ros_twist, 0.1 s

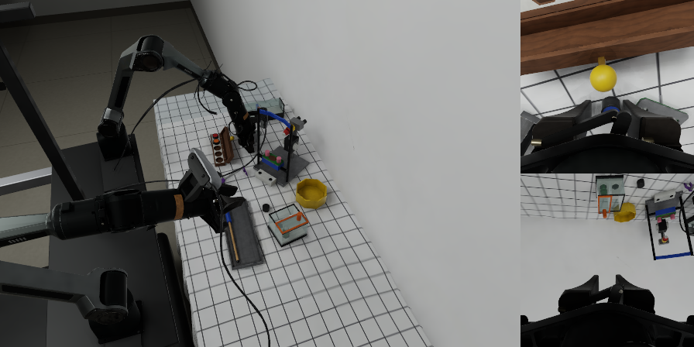R 281 -235 290, 86 28 -43, -26 96 9, 23. L 432 206 13, 26 -8 -96, 26 97 0, 35. Camera 199 -694 836, 20 67 -72, 96 -28 0

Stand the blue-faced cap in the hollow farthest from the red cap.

right_twist: {linear: {x: 0.000, y: 0.000, z: 0.000}, angular: {x: 0.00, y: 0.00, z: 0.00}}
right_gripper: {position: 0.024}
left_twist: {linear: {x: -0.005, y: 0.010, z: 0.016}, angular: {x: 0.03, y: 0.07, z: 0.04}}
left_gripper: {position: 0.036}
